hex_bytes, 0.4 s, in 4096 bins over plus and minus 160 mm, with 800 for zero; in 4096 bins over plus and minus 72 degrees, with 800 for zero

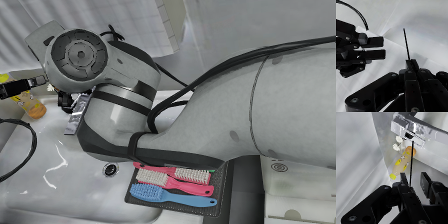R -375 389 497, -58 56 59, -26 56 -79, 25. L -449 389 513, 82 31 48, -57 51 65, 2. Camera 715, -23 74 63, 96 29 0

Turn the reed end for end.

8038078137FE7F77EFB4680B7CD81080E7F4804FF4
